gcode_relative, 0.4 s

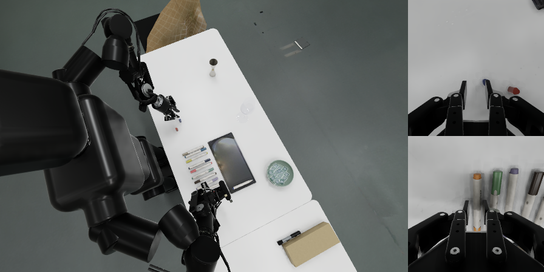R 282 -283 19, 12 1 -99, 0 100 1, 24. L 292 169 74, 40 -19 -90, -43 -90 0, 29. Camera 266 -243 1012, 11 25 -96, 91 -41 0

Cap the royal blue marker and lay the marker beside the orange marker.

T1 G91 G1 X2.7 Y-2.2 Z16.9 A-0.1 B-0.1 C-0.7 S24.4
T2 G91 G1 X0.0 Y0.0 Z0.0 A0.0 B0.0 C0.0 S30.5
